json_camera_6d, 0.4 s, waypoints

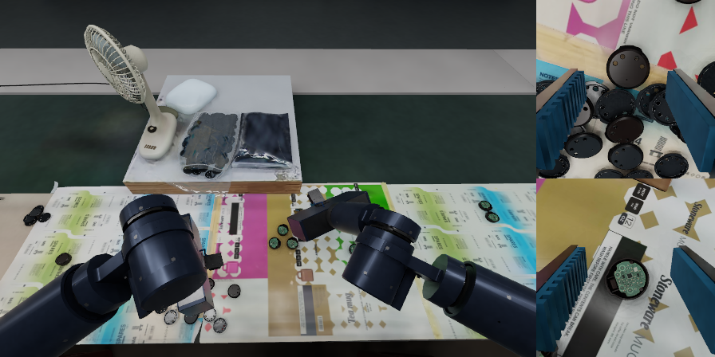R 98 82 629, -25 5 97, 90 -35 25, 44. L -142 225 536, 0 59 81, 34 76 -55, 43. Camera 610, 1 -59 -81
{"right": {"position": [0.098, 0.082, 0.629], "rotation": [-0.348, -0.937, -0.037, 0.903, -0.346, 0.254], "gripper": 0.044}, "left": {"position": [-0.142, 0.225, 0.536], "rotation": [0.940, -0.275, 0.203, 0.342, 0.762, -0.549], "gripper": 0.043}}

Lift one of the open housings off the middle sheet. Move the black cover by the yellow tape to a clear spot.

{"right": {"position": [0.097, 0.090, 0.647], "rotation": [-0.342, -0.939, -0.026, 0.906, -0.337, 0.255], "gripper": 0.044}, "left": {"position": [-0.136, 0.234, 0.552], "rotation": [0.939, -0.276, 0.203, 0.343, 0.762, -0.549], "gripper": 0.043}}
